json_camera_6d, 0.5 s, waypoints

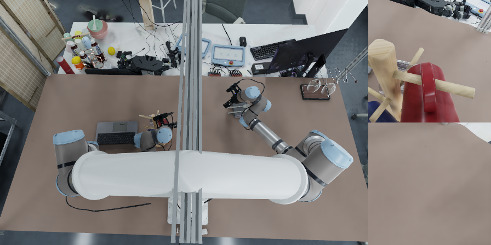R 318 -150 1730, -34 12 93, 72 -61 34, 88. L -114 22 1503, -5 -15 99, 94 -33 -1, 88. Camera 1634, -1 -42 -91
{"right": {"position": [0.318, -0.150, 1.730], "rotation": [-0.610, -0.783, -0.122, 0.716, -0.611, 0.337], "gripper": 0.088}, "left": {"position": [-0.114, 0.022, 1.503], "rotation": [-0.326, -0.931, -0.162, 0.944, -0.329, -0.007], "gripper": 0.088}}

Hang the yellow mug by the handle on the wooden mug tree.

{"right": {"position": [0.318, -0.150, 1.730], "rotation": [-0.610, -0.783, -0.122, 0.717, -0.611, 0.336], "gripper": 0.088}, "left": {"position": [-0.136, 0.045, 1.452], "rotation": [-0.384, -0.911, -0.149, 0.922, -0.388, -0.003], "gripper": 0.088}}
